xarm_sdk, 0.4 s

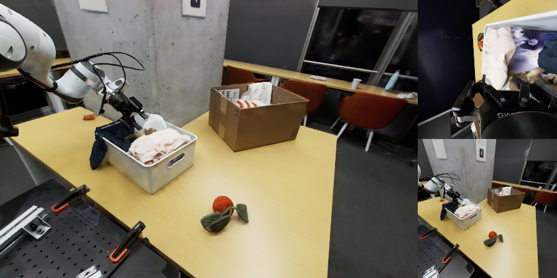R 665 195 216, 12 -84 -53, -5 53 -84, 76. Camera 170 -429 624, 74 42 -53, 53 -84 7
arm.set_servo_cartesian([664.6, 195.0, 215.9, -122.3, 1.1, -172.6])
arm.set_gripper_position(728)

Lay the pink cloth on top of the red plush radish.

arm.set_servo_cartesian([655.9, 188.2, 194.6, -122.5, 1.3, -171.4])
arm.set_gripper_position(730)
